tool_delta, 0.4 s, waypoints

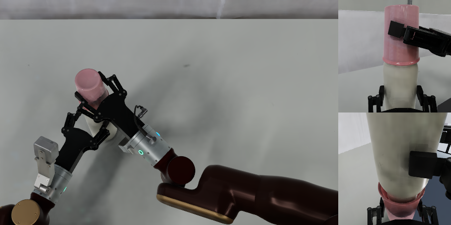R -163 812 438, -72 -27 64, -67 0 -74, 57. L -178 924 418, 44 0 90, 90 0 -44, 62. Camera 1043, 0 91 42, 100 0 0

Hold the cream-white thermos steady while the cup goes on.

R508501497500500500487 L500500500500500500492
